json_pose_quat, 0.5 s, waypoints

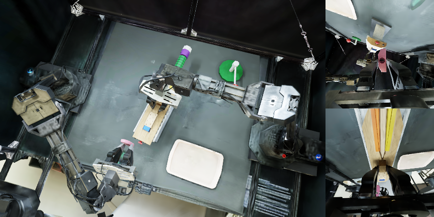R -8 38 143, -24 4 -97, -19 -98 0, 20. L -178 98 178, 84 -9 -54, -9 95 -30, 25. Camera -204 -40 936, 24 7 -97, 26 -97 0
{"right": {"position": [-0.008, 0.038, 0.143], "rotation": [0.009, -0.988, 0.093, 0.122], "gripper": 0.020}, "left": {"position": [-0.178, 0.098, 0.178], "rotation": [0.465, -0.111, 0.871, -0.114], "gripper": 0.025}}

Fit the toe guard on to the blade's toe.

{"right": {"gripper": 0.012}, "left": {"position": [-0.201, 0.079, 0.150], "rotation": [0.502, 0.045, 0.862, -0.062], "gripper": 0.000}}
